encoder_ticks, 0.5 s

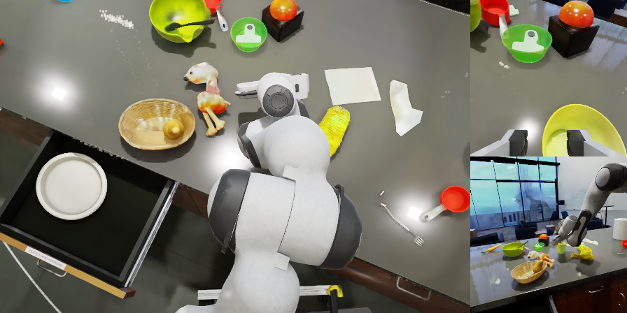R joints -27 31 7 -118 -37 188 59, 663 -170 102, 61 -10 -79, 0 -99 12, 32. Camera 146 -22 1004, 31 -2 -95, -8 -100 0
1743,2400,2123,701,1624,4191,2718,32

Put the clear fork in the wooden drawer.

1680,2357,2191,681,1622,4156,2707,27
